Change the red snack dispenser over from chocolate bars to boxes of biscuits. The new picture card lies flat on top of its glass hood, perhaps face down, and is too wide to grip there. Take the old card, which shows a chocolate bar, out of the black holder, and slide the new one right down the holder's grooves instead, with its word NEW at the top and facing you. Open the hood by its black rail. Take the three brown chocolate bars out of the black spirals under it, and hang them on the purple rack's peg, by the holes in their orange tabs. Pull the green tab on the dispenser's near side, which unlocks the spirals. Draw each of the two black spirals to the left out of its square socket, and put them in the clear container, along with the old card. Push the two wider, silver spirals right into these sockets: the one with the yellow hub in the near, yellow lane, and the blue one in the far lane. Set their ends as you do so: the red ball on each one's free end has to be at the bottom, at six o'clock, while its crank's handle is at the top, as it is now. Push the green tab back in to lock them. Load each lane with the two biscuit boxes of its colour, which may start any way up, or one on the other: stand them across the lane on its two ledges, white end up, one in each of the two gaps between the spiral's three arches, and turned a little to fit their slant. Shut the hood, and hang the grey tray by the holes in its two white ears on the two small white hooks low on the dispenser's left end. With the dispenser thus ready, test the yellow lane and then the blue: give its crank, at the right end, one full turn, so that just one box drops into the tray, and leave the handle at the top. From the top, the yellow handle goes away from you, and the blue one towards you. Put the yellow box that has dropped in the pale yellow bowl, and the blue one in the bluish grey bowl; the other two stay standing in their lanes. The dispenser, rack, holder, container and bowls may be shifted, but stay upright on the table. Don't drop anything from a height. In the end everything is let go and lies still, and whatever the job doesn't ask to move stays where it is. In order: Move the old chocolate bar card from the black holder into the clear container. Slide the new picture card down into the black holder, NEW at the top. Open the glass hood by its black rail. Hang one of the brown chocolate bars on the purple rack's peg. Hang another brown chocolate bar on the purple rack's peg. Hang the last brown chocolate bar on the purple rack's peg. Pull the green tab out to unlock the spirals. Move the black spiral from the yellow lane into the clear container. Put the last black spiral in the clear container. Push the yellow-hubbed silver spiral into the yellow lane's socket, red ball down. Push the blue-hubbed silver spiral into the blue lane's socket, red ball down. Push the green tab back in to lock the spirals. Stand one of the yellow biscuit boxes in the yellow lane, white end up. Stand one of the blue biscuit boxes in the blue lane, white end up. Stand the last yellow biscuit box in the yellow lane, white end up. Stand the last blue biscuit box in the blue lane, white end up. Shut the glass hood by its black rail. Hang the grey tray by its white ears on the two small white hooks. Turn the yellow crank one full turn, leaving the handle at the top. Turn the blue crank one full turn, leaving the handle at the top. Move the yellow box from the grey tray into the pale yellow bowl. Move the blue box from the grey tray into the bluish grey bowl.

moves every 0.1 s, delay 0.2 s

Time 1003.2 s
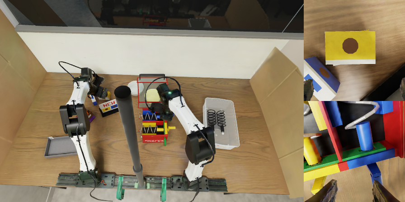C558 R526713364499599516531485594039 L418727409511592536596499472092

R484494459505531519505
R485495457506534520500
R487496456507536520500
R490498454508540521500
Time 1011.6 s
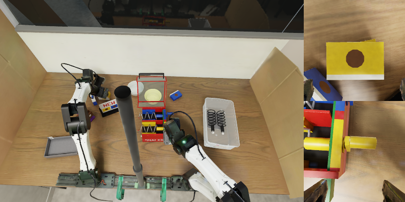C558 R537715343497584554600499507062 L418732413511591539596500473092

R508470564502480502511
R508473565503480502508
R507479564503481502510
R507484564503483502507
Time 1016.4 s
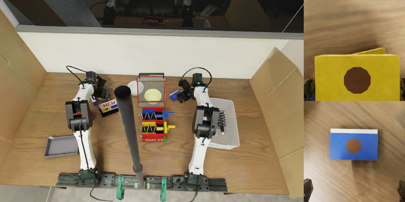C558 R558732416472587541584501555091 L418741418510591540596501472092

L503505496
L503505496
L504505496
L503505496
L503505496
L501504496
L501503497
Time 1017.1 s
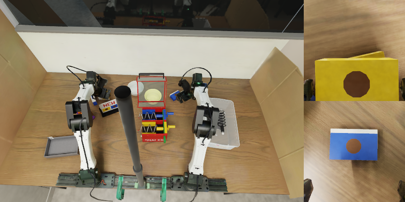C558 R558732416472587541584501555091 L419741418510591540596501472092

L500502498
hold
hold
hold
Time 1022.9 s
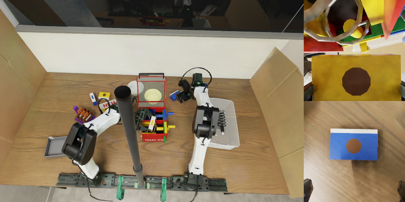C558 R558732416472587541584501555092 L507709349588546486526479594076

hold
hold
hold
L501503501501499503490
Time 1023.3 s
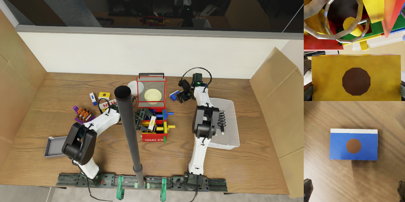C558 R558732416472587541584501555092 L507709349588545486526479594076

L502507501501498506490
L502510500501498506490
L501512501500498505490
L501512497500499504490
L501512494499500503490
L501510491499500503490
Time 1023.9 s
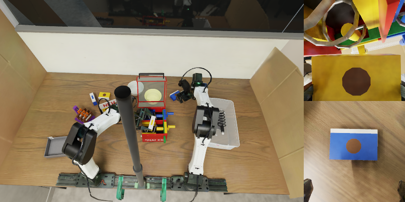C558 R558732416472587541584501555092 L507711350587548489524478595076

L502507491
L502505491
L501502492499500502490
L501500494
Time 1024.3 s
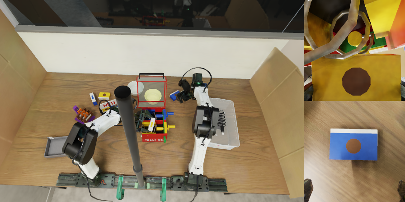C558 R558732416472587541584501555092 L506714348586549488525480595076

L501498495
L501499495499500501490
L501500496
L501502497496500501490
L502504498494500501490
L502505499492500500490
L502504501491501500490
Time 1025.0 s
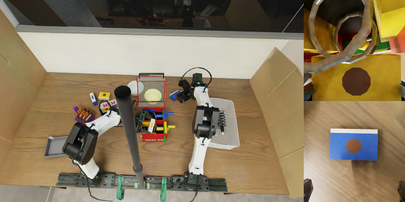C558 R558732416472587541584501555092 L506715348586549487524483596076

L502502501493501500490
L503501500496501500490
L503500499
L502500499
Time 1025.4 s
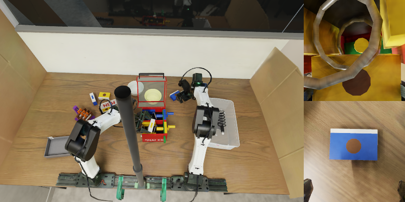C558 R558732416472587541584501555092 L506715348587547483524490596076

L502500499
L502500500
L502500500
L502500499
L502500499
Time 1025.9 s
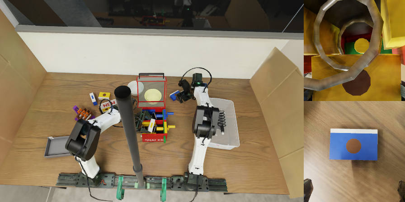C558 R558732416472587541584501555092 L506716348586547482524491597076

hold
hold
hold
hold
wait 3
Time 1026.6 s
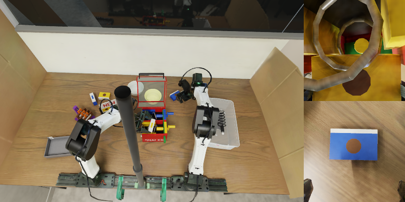C558 R558732416472587541584501555092 L506716348586548482525491596076

L500501501498499500490
L500501502496498500490
L500502503494498499490
L500502503493498498490
L499501503495498499517
L498501502497499499517
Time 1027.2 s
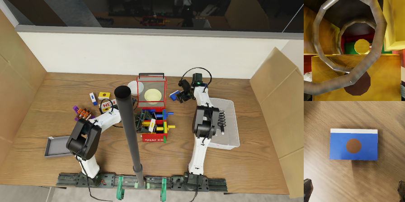C558 R558732416472587541584501555092 L507716349586547481523496597076

L498500502498499499515
L498499502
L498498503
L498498503
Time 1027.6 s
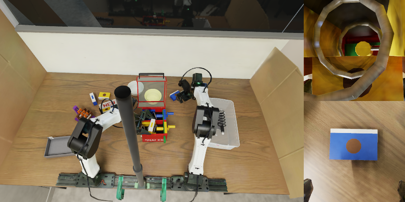C558 R558732416472587541584501555092 L507717349587546480523498597092

L490495504
L483491505
L475485508
L471480512507501498500
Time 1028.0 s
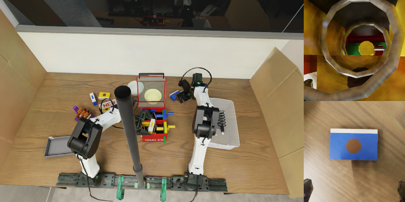C558 R558732416472587541584501555092 L505716348586546478522504597092

L471477512510502498500
L471477513512503498500
L472479515515506502500
L471482518517508506500
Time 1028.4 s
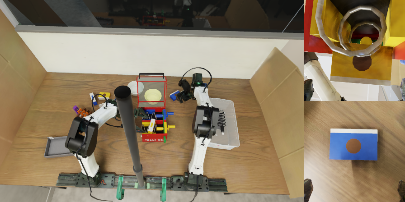C558 R558732416472587541584501555092 L495711350586547478520508598092

L468488522520510510492
L462493523522511514492
L455497525523512518491
L449499525523513520495
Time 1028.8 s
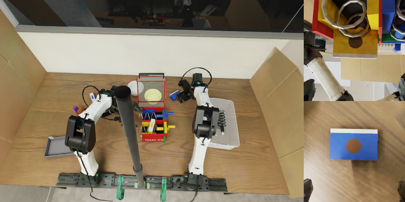C558 R558732416472587541584501555092 L486703356581554478526500597085

L441503527523515523491
L434506528523516526493
L426511531525518529490
L419514532525519532493
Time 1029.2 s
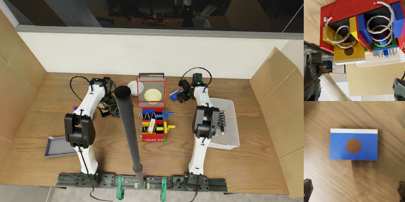C558 R558732416472587541584501555092 L471700364568571483536488593074

L416518531523519534489
L415521529521519535492
L416525529520519536489
L417526530520519536492
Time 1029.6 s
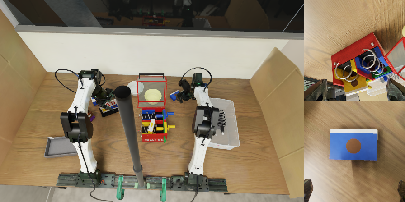C558 R558732416472587541584501555092 L449704375545589496553478582060

L420529528519519537489
L424534523516518538493
L434534517513517537500
L441526514513516536500
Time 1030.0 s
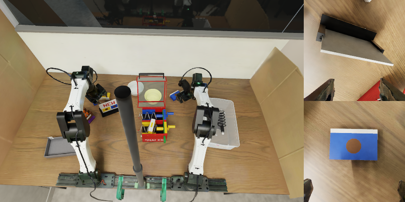C558 R558732416472587541584501555092 L427715391516597519571476566046

L451518511513514534500
L458512510512512532500
L467509505508509527500
L473508502505507522500
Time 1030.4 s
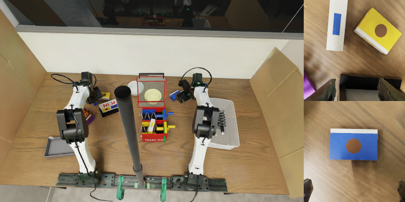C558 R558732416472587541584501555092 L414727401493592538585486551046

L479508500502505516500
L483509500500503512500
L486507497498501509500
L488508494497500507500
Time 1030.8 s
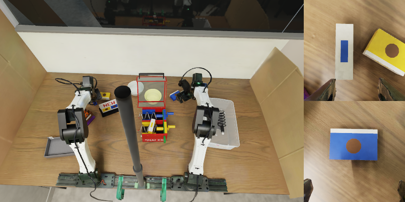C558 R558732416472587541584501555092 L409730405483587546589494544046

L489509492496500506500
L489509492496500505500
L490509493496499505500
L490509493496499505500
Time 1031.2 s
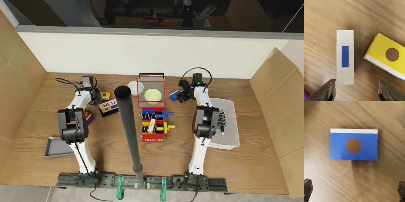C558 R558732416472587541584501555092 L409730405482587546590495544046

L491508493497499504500
L493505494498500503500
L496502497
hold
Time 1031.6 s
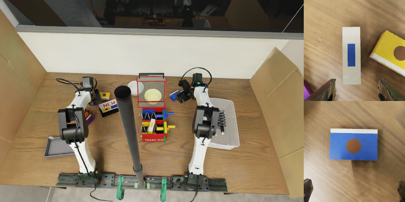C558 R558732416472587541584501555092 L406732403479588543590500544046

hold
hold
hold
hold
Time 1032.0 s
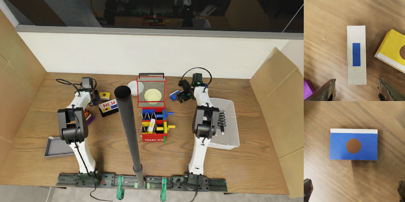C558 R558732416472587541584501555092 L406733403478587543590501544046

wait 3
L501498501
hold
L498502504
L496506506500499500500
L495510508
L494514509
L494509509
L494505510
L495502512
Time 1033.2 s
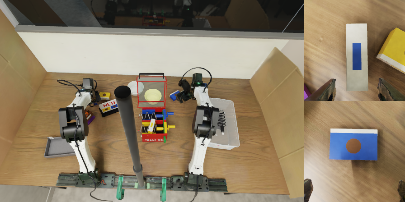C558 R558732416472587541584501555092 L405737403478588542590501544046

L495503512
L495501511
L495500512
L495500512
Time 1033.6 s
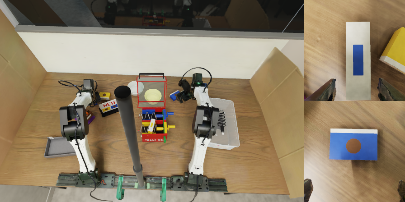C558 R558732416472587541584501555092 L405740404478588541590502545046

L496502513
L496501511
L496499510
L496496510
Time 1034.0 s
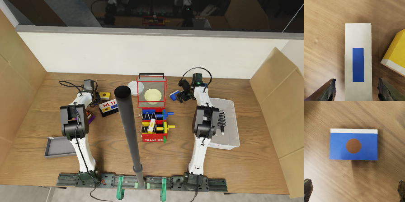C558 R558732416472587541584501555092 L404742405478588541589501545046

L496495510
L497495510
L496495510
L497496507
L498498504
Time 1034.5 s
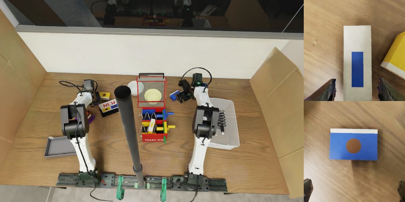C558 R558732416472587541584501555092 L404742407478588542589501545046

hold
hold
hold
hold
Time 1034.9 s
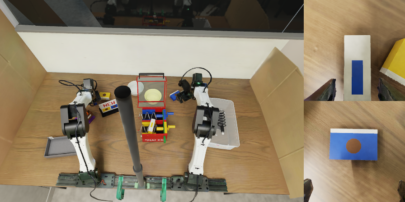C558 R558732416472587541584501555092 L403741408477587543589501545046

hold
L501500500500500500460
L501500500500500500460
L501500500500500500477
L501500500500500500477
